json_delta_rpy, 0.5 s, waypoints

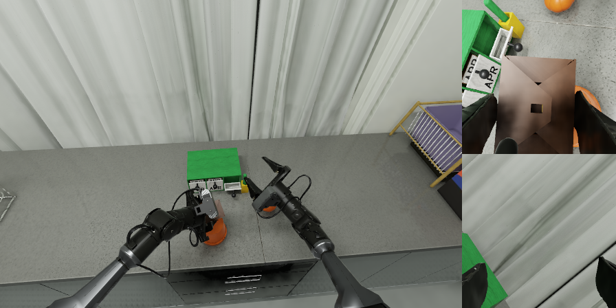R 390 -134 280, 80 58 16, 27 -60 75, 84. L 309 18 172, 49 -49 -72, -87 -29 -40, 57. Camera -50 -27 854, 66 -4 -75, -7 -100 0

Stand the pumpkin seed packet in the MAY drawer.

{"right": {"position": {"x": -47.3, "y": 43.2, "z": -20.0}, "rotation": {"roll": -2.4, "pitch": 4.3, "yaw": 16.0}, "grip": 0.86}, "left": {"position": {"x": 3.6, "y": -6.2, "z": 18.0}, "rotation": {"roll": 1.0, "pitch": -8.8, "yaw": -13.4}, "grip": 0.51}}
